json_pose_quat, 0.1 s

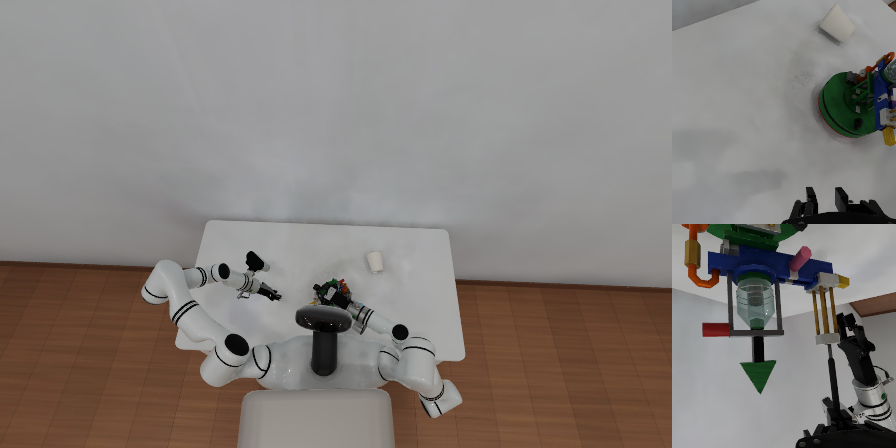R 283 37 279, 53 84 -13, -85 53 0, 6. L 301 201 150, 10 -44 -89, -68 -68 26, 24. Camera -149 -22 1473, 50 0 -86, 1 -100 1
{"right": {"position": [0.283, 0.037, 0.279], "rotation": [0.579, -0.365, 0.656, 0.319], "gripper": 0.006}, "left": {"position": [0.301, 0.201, 0.150], "rotation": [0.195, 0.908, -0.347, 0.130], "gripper": 0.024}}

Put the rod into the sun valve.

{"right": {"position": [0.283, 0.036, 0.273], "rotation": [0.579, -0.364, 0.656, 0.320], "gripper": 0.000}, "left": {"gripper": 0.023}}
